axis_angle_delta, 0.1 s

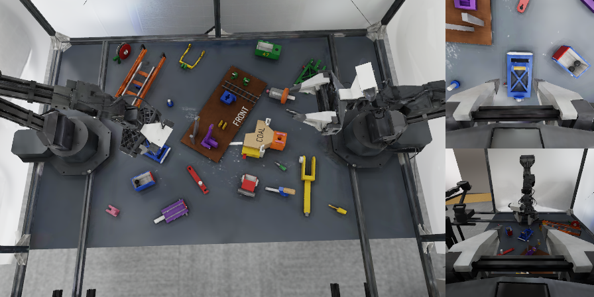R -9 -183 320, -4 100 6, 100 4 0, 62. L -11 217 102, -6 -16 -99, -88 47 -2, 56. Camera -319 -13 968, 30 1 -95, -2 -100 -1

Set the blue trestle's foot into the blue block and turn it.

right position: 0.0 0.0 0.0; rotation: 0.91 0.41 -0.09 0.1
left position: -0.4 -0.3 -0.5; rotation: 0.36 0.44 -0.82 1.1; gripper: 5.5
